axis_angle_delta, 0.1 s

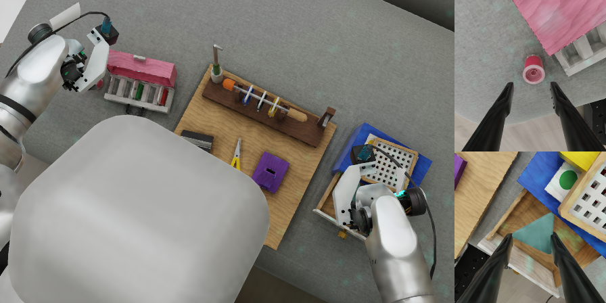R 282 -194 80, 20 19 -96, 64 -77 -2, 35. L 246 306 34, 9 -4 -99, -34 -94 0, 37. Camera 114 -53 1007, 14 8 -99, 49 -87 0

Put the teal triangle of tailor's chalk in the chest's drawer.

right position: -0.2 0.0 -1.8; rotation: -0.87 -0.36 -0.34 1.2; gripper: 0.0
left rotation: -0.04 -0.57 -0.82 0.1; gripper: 3.8
